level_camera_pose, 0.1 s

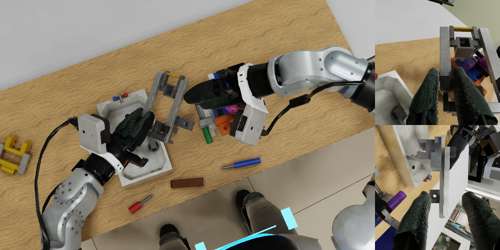R 17 721 237, -82 57 -7, -56 -82 -6, 33. L -75 777 224, 56 20 80, 77 -47 -42, 12. Camera 951, 0 97 26, 100 0 0
R504680309418557493444418494033 L481694306556520580577453458012

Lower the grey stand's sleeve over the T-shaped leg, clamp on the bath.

L482693306557517580576453456000
